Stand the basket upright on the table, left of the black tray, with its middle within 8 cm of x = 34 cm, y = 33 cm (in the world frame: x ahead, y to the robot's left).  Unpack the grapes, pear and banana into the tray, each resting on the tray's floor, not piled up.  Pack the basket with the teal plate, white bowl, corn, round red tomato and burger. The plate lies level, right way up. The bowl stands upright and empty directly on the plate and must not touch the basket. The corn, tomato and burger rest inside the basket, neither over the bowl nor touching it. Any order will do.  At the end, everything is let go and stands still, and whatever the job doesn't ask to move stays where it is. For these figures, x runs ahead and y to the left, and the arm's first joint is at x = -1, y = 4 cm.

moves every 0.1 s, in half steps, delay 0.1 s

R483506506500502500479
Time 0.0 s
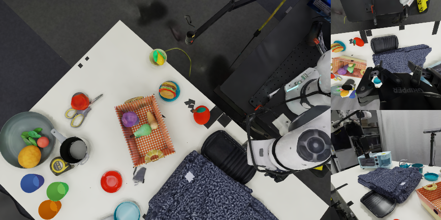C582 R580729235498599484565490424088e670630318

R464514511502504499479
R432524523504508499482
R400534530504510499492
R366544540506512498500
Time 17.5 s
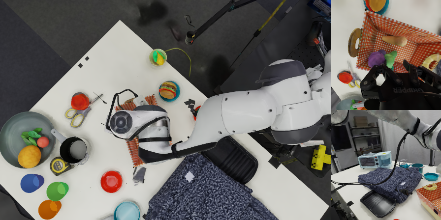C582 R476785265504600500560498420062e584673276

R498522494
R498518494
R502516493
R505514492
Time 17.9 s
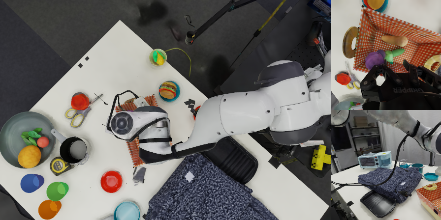C582 R476788264504600500560497420062e583674276

R507512491
R512510491
R516510490
R516510492
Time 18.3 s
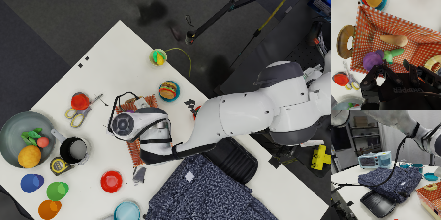C582 R477790263503600499560497420062e583674276

R514506493
R511502496
R509498497
R508496497
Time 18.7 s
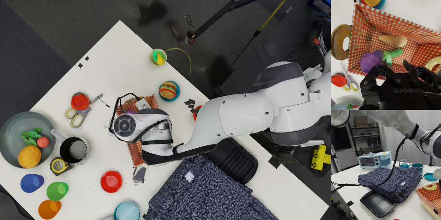C582 R478791262503600499560497420062e583674275

R512496498
R515496499
R513496502
R513496502
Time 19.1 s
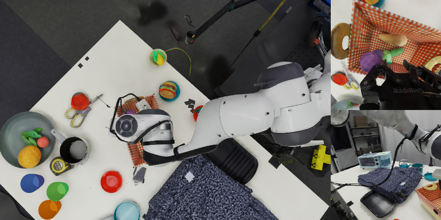C582 R477791262501600499560498420062e583674275

R511498502
R511498502
R511498502
R511498502
R511498502
R511498500
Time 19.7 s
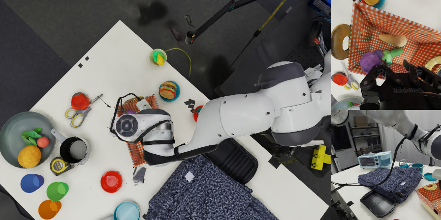C582 R478791262501600499560498420062e584673275

R508498499
R506498498
hold
hold
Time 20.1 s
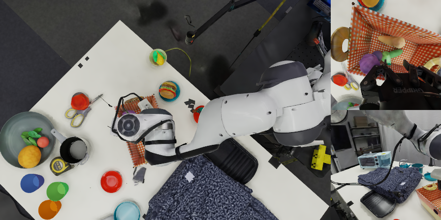C582 R479791262501600498560498420062e584672275

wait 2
R496502501
R496502501
hold
R496502501
hold
R496480501
R496460501
R496430501500502500500
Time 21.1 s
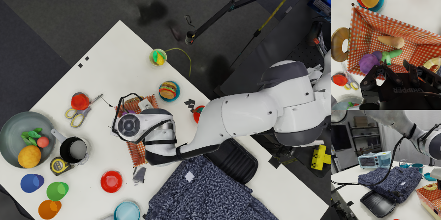C582 R479790262501600498560498420062e585671275

R499408503501504497500
R512404510503508497500
R525408521504512494500
R553428540506516494495
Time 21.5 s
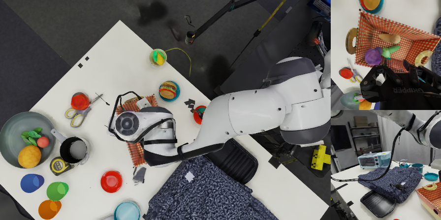C582 R477779261499600496558498418062e587666276

R580446556508518493495
R592464560508518493500
R591472558507516495500
R566480542508510499500
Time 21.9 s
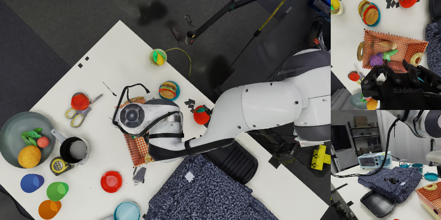C582 R483772265500600496551497414057e592658278

R543486529506504500500
R523490517506500500500
R511494513507500502500
R505496513507500502500
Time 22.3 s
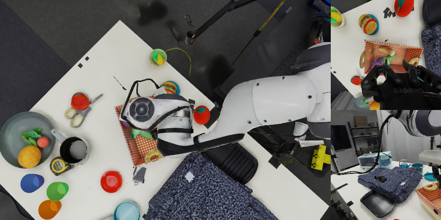C582 R491770269502600496547496412057e597652279

R502496512507498502500
R500496513507498502500
R500494513507498502500
R500494513507498502500
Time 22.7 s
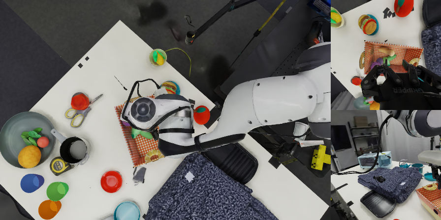C582 R491770269501600496546496411057e598652279

R500494513506498500500
R500492513506498500500
R498492513506498500500
R498492513506498500500
R498492513506498500500
R500492513506498500500
R500492513506498500500
R500494511506498500500
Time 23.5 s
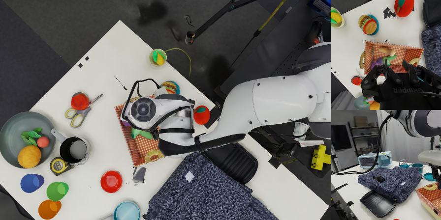C582 R491770269501600496547496412057e598652279

R502494510506498500500
R502496510506498500500
R502496510506500500500
R501496508
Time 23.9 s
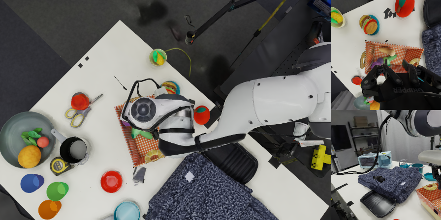C582 R491770270501600497547497412057e598652279

R501496508
R501496508
R502496510
R502496510
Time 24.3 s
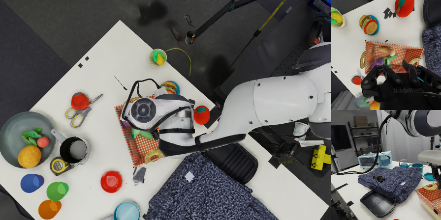C582 R491770269501600497546497412057e598652279

R501496508
R502496506
R502498506
R498516507
R497536510
R495560510
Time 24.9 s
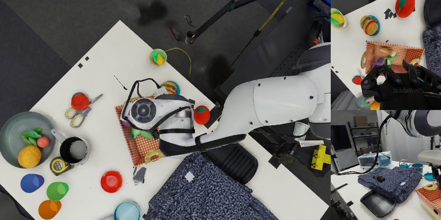C582 R491770270501600498547498412057e598652279

R491582510
R488592507
R488596502
R486580497
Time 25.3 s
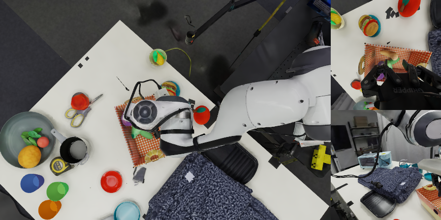C582 R492779272501600501546500411057e595655278

R487564494
R485550493
R485540493
R483538493
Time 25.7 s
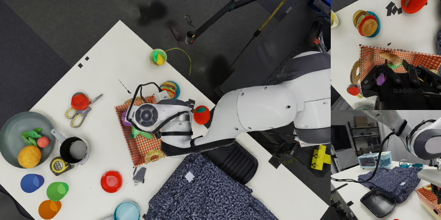C582 R492787272501600502546501411057e592659276

R483540493
R489532493
R494522494
R493514492
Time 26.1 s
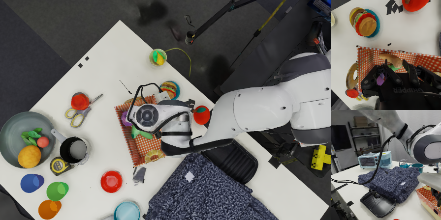C582 R493791273501600502546501411057e591660276

R493510492
R493510492496498501460
R493510492496498501460
R494510494496498501460
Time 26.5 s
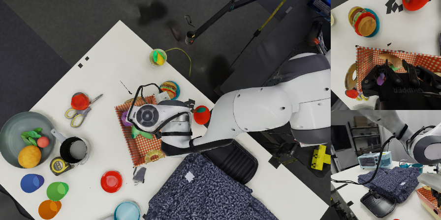C582 R493791272501600502546501411054e591661276

R494510496496498499460
R495510498496498499464
R495510498496498499473
R497510497496498499475
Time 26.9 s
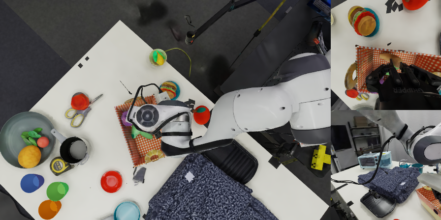C582 R492791272501600502546501411024e591661276

R496510495497498499475
R496510495497498499476
R496510495
R496510495
R496510495
R496510495
R494510496
R495508498
R495508498
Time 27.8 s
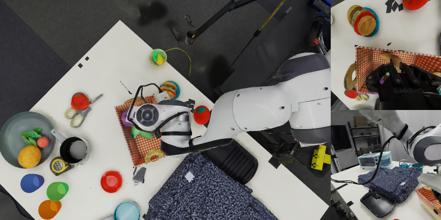C582 R492791272501600501546500411023e591661276

R494508496
R494508496
R494508496
R496508495
R496508495
R496488495
R496468495
R496434495
R499402496
R506368500499502498490
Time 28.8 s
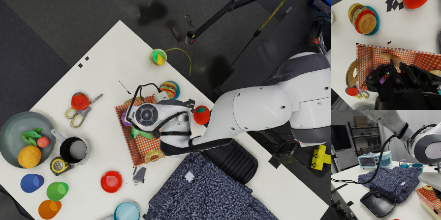C582 R491789271500600500546500411022e592660277

R512342504501504497490
R534348500503512497490
R557360494505518496490
R599396475507526495490
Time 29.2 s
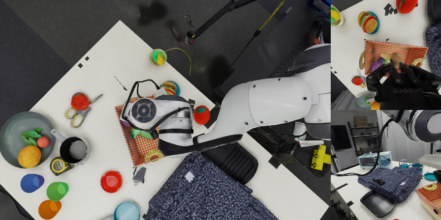C582 R490771269499600497545498411022e598652279

R636426459509530495490
R668458448509534495490
R683478442507536495490
R688492443506538500490
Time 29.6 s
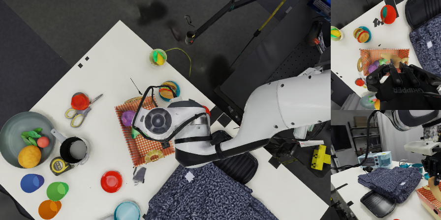C582 R501761262501600498535498406022e607644279

R686500445505538502490
R683506448505538502490
R681508447503538503490
R678512446501538504490
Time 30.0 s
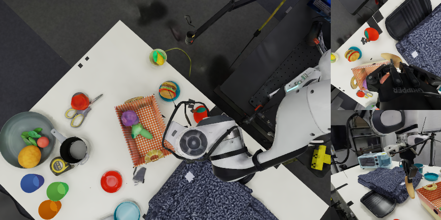C582 R528763248502600500515499401022e622635280

R675514443501538504490
R672518442501538504490
R670520441501538504490
R666526442502538506490
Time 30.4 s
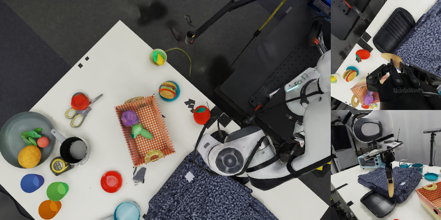C582 R552768237503600500498500400022e632631283

R662530443502538506490
R645532449502536506490
R629532456499532504490
R594532472499526504490
